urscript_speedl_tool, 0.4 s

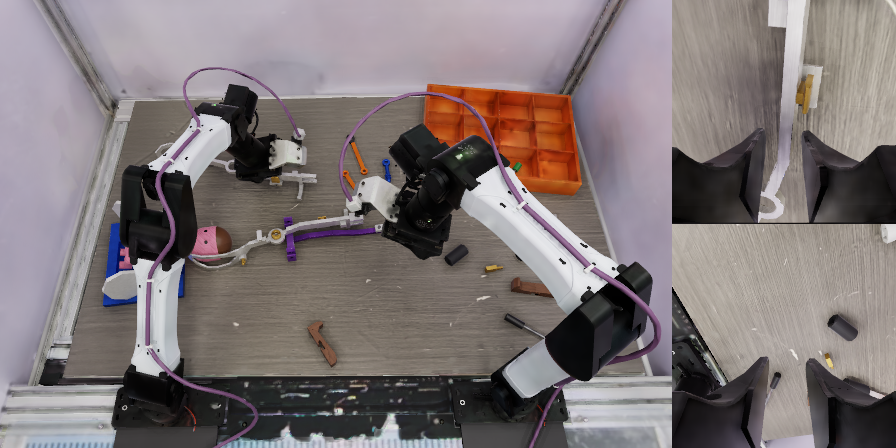R 133 768 390, -25 97 6, 24 0 97, 30. L -185 921 653, 36 92 18, -2 20 -98, 27. Camera 962, -1 87 49, 100 2 0

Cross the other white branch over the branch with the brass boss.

speedl(in_tool([0.000, 0.000, 0.000, 0.00, 0.00, 0.00]), a=5) # right
rq_move(168) # right
speedl(in_tool([-0.003, 0.001, -0.002, -0.02, -0.01, -0.01]), a=5) # left
rq_move(255) # left
